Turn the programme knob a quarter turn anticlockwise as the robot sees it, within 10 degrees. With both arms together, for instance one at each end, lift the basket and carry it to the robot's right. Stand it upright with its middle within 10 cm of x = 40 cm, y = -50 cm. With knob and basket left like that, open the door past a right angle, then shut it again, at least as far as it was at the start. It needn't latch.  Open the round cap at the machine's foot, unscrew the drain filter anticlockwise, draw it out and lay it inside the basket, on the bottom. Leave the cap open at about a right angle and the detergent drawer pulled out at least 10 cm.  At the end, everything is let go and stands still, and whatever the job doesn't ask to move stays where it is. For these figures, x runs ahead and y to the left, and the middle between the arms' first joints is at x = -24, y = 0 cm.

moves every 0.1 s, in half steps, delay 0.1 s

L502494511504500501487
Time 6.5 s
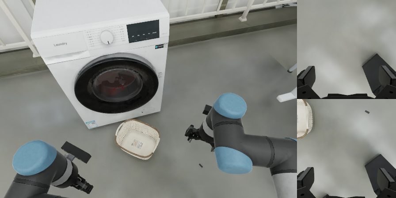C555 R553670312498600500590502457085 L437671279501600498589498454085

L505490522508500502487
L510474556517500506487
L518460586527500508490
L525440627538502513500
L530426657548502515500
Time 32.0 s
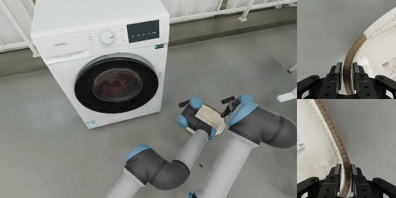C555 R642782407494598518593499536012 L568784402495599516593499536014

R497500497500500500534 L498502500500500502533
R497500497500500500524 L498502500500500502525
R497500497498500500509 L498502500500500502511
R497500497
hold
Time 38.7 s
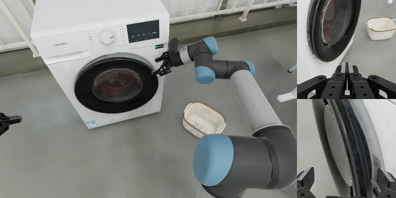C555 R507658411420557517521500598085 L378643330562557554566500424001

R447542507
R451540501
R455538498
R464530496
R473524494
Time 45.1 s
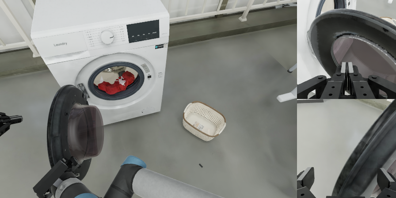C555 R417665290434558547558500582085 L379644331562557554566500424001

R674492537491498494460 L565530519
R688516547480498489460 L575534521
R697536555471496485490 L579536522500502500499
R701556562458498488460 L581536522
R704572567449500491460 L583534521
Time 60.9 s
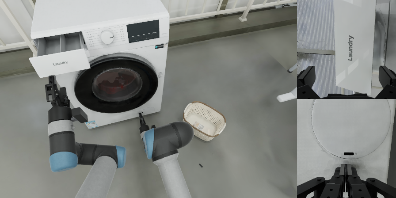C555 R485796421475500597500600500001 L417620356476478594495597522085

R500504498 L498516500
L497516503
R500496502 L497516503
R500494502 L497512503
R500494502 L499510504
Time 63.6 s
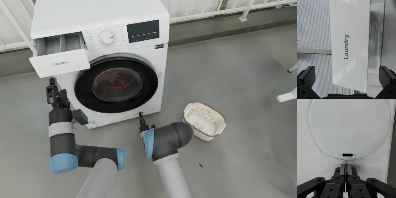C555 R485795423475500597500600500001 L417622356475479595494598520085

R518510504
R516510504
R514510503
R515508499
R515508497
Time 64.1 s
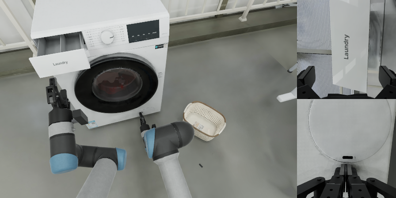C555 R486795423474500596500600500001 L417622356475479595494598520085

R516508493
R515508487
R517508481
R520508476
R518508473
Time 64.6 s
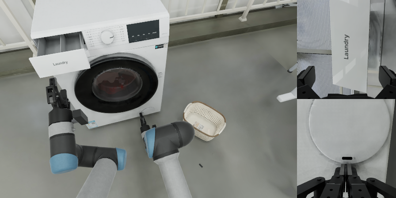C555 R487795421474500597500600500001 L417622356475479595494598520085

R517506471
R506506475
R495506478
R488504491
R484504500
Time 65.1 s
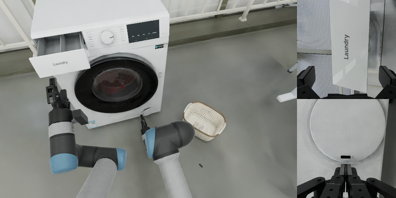C555 R487796418474500597500600500001 L417622356475479595494598520085

R484502515
R486502526
R490506526
R495510523
R497516514
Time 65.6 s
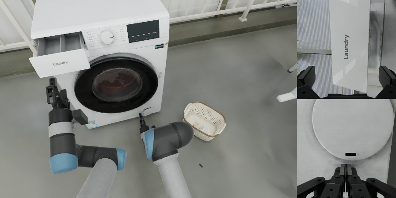C555 R485793421475499597500600501001 L417622356475479595494598520085

R501520504
R502522498
R503522495
R504524493
R504524493
R504524493
R504524493
R506526493
R510530494
R516536493
R522542493496500501499
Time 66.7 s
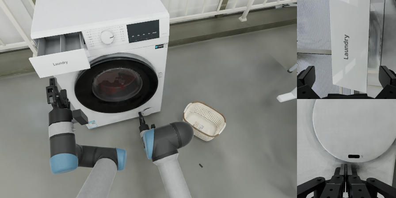C555 R485793423475499597500600501001 L417622356475479595494598520085

R522542493
R523540491
R520536484
R520532476
R524530465
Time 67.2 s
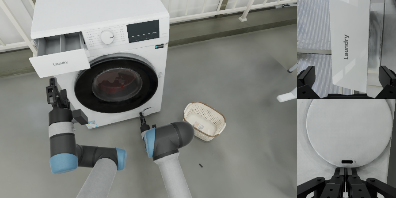C555 R487795422474499597499600501001 L417622356475479595494598520085

R529528453
R535526444
R541520437
R549512437
R556508435
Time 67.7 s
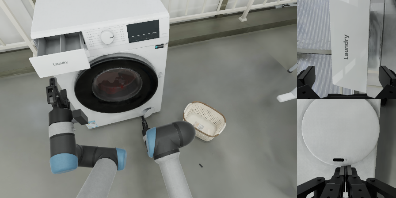C555 R491798415474500597500600500001 L417622356475479595494598520085

R565504441
R572504444
R581502457
R587502468
R591500486
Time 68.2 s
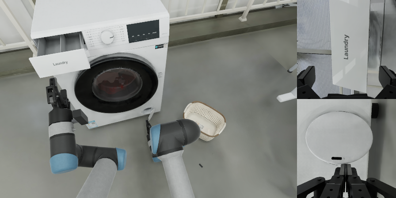C555 R501799407474501597500600499001 L417622356475479595494598520085

R593500498
R590500512
R586500519
R577502522
R569502522
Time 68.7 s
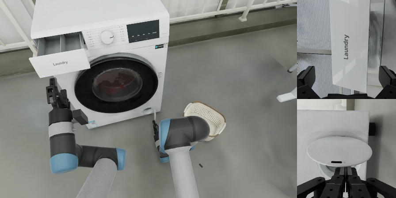C555 R514799408474501597500600499001 L417622356475479595494598520085

R553502518
R542502514
R509502504498500500526
R480502496498500500526
R451502491498500500526
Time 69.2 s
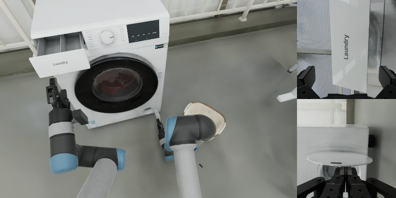C555 R519799409474501597500600499008 L417622356475479595494598520085

R427500488498500500526
R425500489500500500513
R428500490
R448500494
R466500496
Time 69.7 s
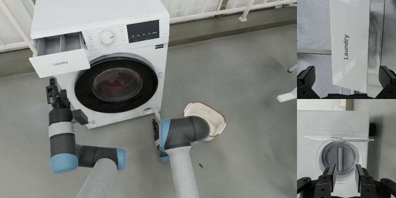C555 R510798408474501597500600499027 L417622356475479595494598520085

R480502498
R490504498
R496504499
R498504500
R500504498
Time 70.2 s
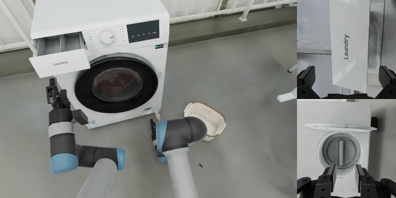C555 R507798408474501597500600499027 L417622356475479595494598520085

R500506498
R500506498
R500506498
R500506498
R501506496
R501506496
R501506496
R501506496
R501504496
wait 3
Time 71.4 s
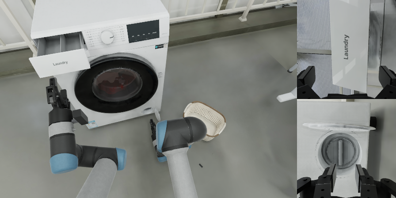C555 R507799407474501597500600499027 L417622356475479595494598520085

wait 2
R497498512
R495496523
R486490554
R478486581500500498500
R471484600
R469482612502502498500
R470484604
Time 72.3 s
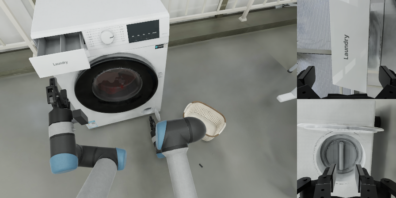C555 R505797417474501597500600499027 L417622356475479595494598520085

R475488593
R478492577
R481494565
R485496550
R490498537
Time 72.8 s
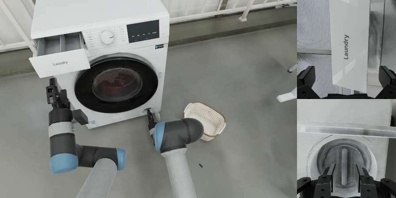C555 R501796430475500597500600500027 L417622356475479595494598520085

R492498525
R495498515
R496498509
R497498505
R499498504
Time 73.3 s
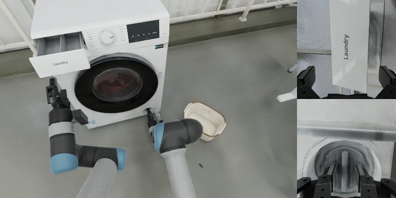C555 R501796432475500597500600500027 L417622356475479595494598520085

hold
hold
R500500500500500500473
R500500498500500500473
R500500498500500500473
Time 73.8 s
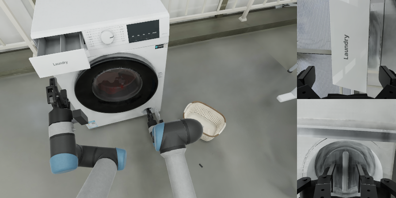C555 R500796433475500597500600500027 L417622356475479595494598520085

hold
R500500498500500500487
R500500498500500500492
R500500498500500500492
R500500498500500500492
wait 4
R500500500504500484492
R500500500509500471492
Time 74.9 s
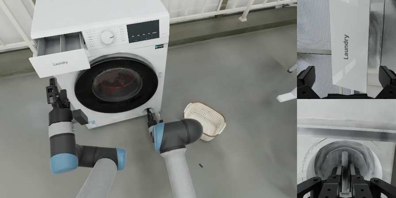C555 R500796432475500597501600500008 L417622356475479595494598520085

R500500502516500440492
R500500502523500415492
R500498502528500394492
R500498500531500382492
R500498498534500368492
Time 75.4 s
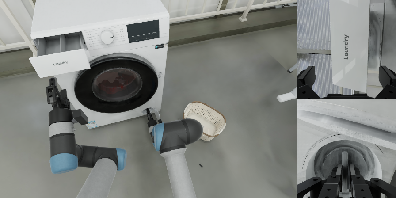C555 R500796432475500597523597506008 L417622356475479595494598520085

R500498500543500335492
R500498500548500316492
R500498500548500314492
R500500500546500322492
R500500498545500330492
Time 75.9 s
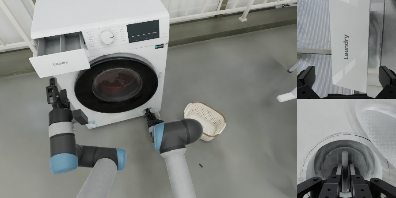C555 R501796433475500597579558520008 L417622356475479595494598520085

R500500498537500355492
R501500496532500378492
R501500496521500417492
R501500496513500450492
R501500496506500473492
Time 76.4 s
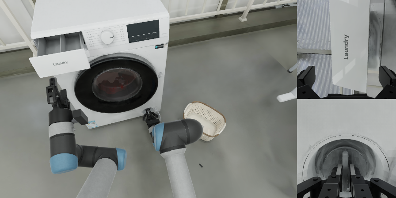C555 R500796432475500597597493525008 L417622356475479595494598520085

R503500497503500486492
R500500500500500500492
R500500500500500500492
R500498498
hold
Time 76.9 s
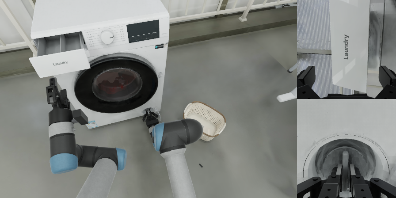C555 R500796432475500597596490525008 L417622356475479595494598520085

R501496496
R501496496
R501496496
R501496496
R500496498
hold
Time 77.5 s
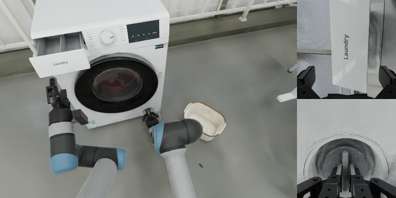C555 R501796431475499597596490525008 L417622356475479595494598520085

hold
R500496500
R500496500
R500496500
R501496496
R503494495
R505494485
R508494475498498500492
R511492459
R516492446
R522488429
R525486415
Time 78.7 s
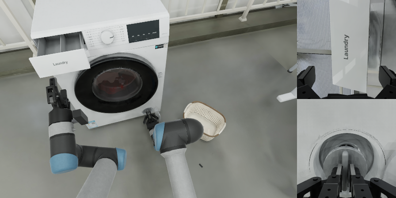C555 R502797425475501597596490525008 L417622356475479595494598520085

R528484402
R532480394
R529478406
R527478418
R518478447
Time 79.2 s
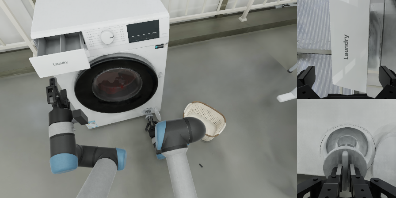C555 R506798408474502597596490526008 L417622356475479595494598520085

R511478470
R507478487
R504478499
R503478505
R502480509
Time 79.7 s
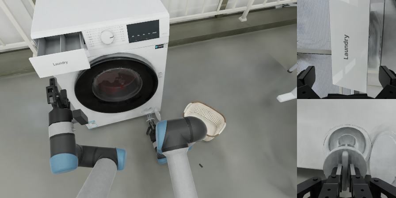C555 R507797404474501597596490526008 L417622356475479595494598520085

R502484509
R501490506
R499496504
hold
R498504500
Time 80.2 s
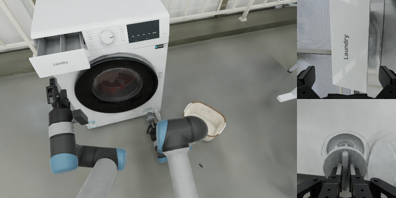C555 R508795406474500597596490525008 L417622356475479595494598520085

R500506500
R500504500
R498504500
R498504498
R500504498
R500504498
R500504498
R498504498
R500504498
R501504496
R501504496
R501504496
R500504498
R500504498
R502500490
R504494484
R509476469498500500492
R516458456496500499492
R528422447484500496492
R541392444477498493492
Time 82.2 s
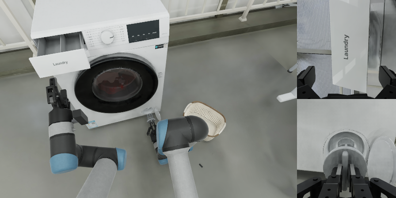C555 R509793400474504597596490526008 L417622356475479595494598520085

R555360447459498489492
R565338449448498484492
R581328457436498482492
R596326464431498480492
R620336476427498479492
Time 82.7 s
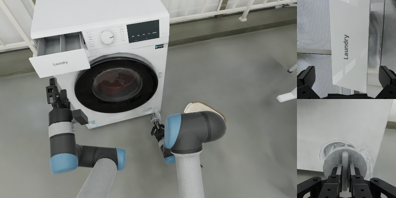C555 R520772393475533591595490530008 L417622356475479595494598520085

R643348485423498478492
R665362496421498478492
R683372506421498478492
R693382515421500478492
R700390521421500478492
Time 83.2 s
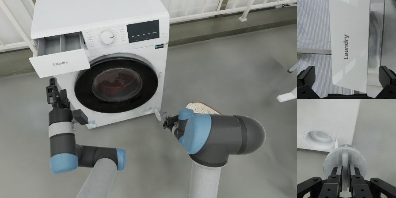C555 R544756392481571568594493534008 L417622356475479595494598520085

R705412528421500478492
R706434530423500478492
R707468535425500479492
R709496537427500479492
R706516540429500480492
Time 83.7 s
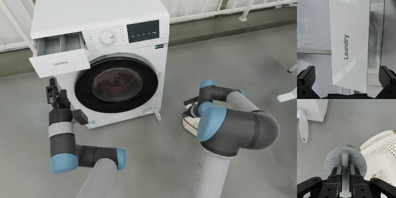C555 R571748397489592538593496536008 L417622356475479595494598520085

R704530540431500480492
R681552535438500484492
R657572529446500486492
R614602520461500489492
R579626512473498492492
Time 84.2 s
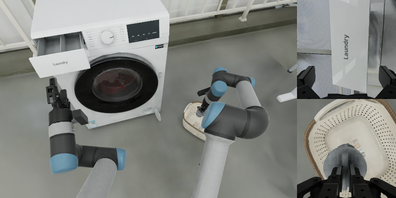C555 R598756403498600507593499537008 L417622356475479595494598520085

R548648507485500495492
R528662502490500498492
R514664501
R508664500
R506646499
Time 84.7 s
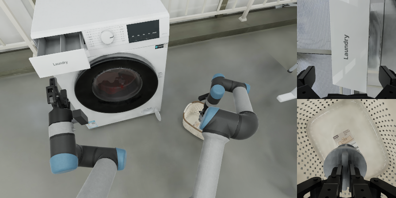C555 R604781403500600499593500537008 L417622356475479595494598520085

R504630501
R504604501
R504582501
R504558501
R504542501
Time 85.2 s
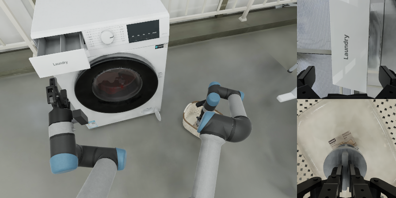C555 R604796403500600499593501537008 L417622356475479595494598520085

R504528501
R506518501
R506510501
R504506501
R504506499
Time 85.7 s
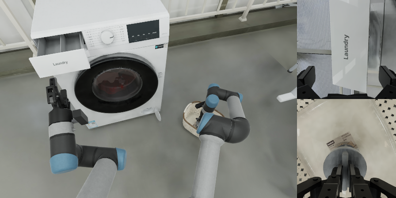C555 R604798403500600499593500537008 L417622356475479595494598520085

R504506499
R504506499
R504506499
R504504499
R504504499
R504504499500500500530
R504506499500500500530
R502506498500500500530
R502506498500500500530
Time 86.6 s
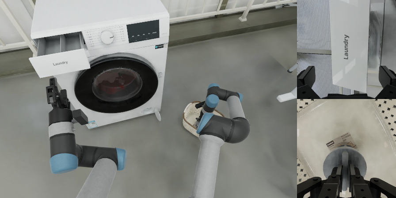C555 R604799404500600499593500537019 L417622356475479595494598520085

R502504498500500500520
R502502498
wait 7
R500492500
R500486500
R500470502
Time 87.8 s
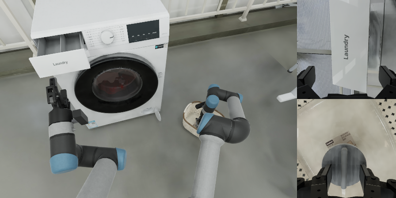C555 R604800403500600499593501537038 L417622356475479595494598520085

R501452504
R503420507
R503392507
R503362507
R503338507
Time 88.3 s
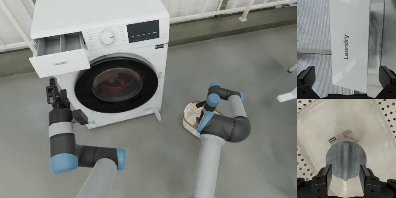C555 R604792402499600498593501537038 L417622356475479595494598520085

R505318503502500498540
R507304497502500498540
R509298486502500498540
R512294476502500498540
R513308470504500499532
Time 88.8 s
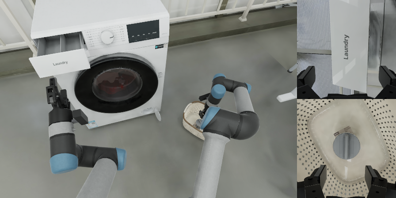C555 R605764401500600498593501537073 L417622356475479595494598520085

R514322466504500499517
R512356472504500499506
R509384477502500498506
R507418485
R504444493
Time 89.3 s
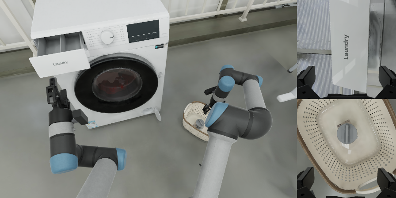C555 R606746396500600499593501537085 L417622356475479595494598520085

R503462497
R502472500
R502478502
R503482503
R502488502
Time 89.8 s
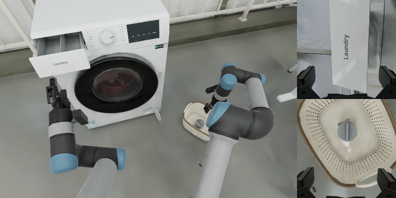C555 R606742396500600499593500537085 L417622356475479595494598520085

R502494502
hold
hold
hold
hold
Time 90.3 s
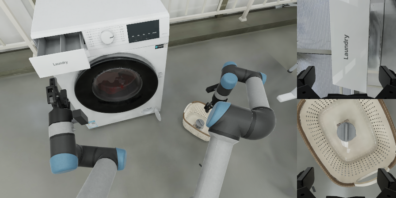C555 R606741396500600500593500537085 L417622356475479595494598520085

hold
hold
hold
hold
hold
